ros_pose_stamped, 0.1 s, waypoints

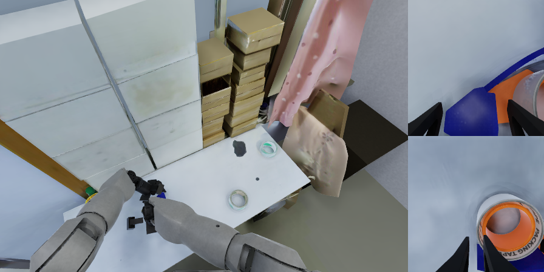R 344 270 88, -4 18 -98, 98 22 0, 14. L 474 259 46, -16 -62 -77, -97 24 1, 64. Base. Camera 160 62 1031, 57 -1 -82, 0 -100 1
right_pose: {position: {x: 0.3438, y: 0.2698, z: 0.0878}, orientation: {x: -0.622, y: -0.778, z: -0.059, w: 0.072}}
right_gripper: {position: 0.0142}
left_pose: {position: {x: 0.4741, y: 0.2595, z: 0.0459}, orientation: {x: 0.579, y: -0.740, z: 0.208, w: 0.272}}
left_gripper: {position: 0.0640}
base: {forward: 0.0000, left: 0.0000, turn_left: 0.000}

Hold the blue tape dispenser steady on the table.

right_pose: {position: {x: 0.3458, y: 0.2718, z: 0.0878}, orientation: {x: -0.621, y: -0.778, z: -0.060, w: 0.076}}
right_gripper: {position: 0.0150}
left_pose: {position: {x: 0.4740, y: 0.2596, z: 0.0458}, orientation: {x: 0.581, y: -0.739, z: 0.205, w: 0.274}}
left_gripper: {position: 0.0349}
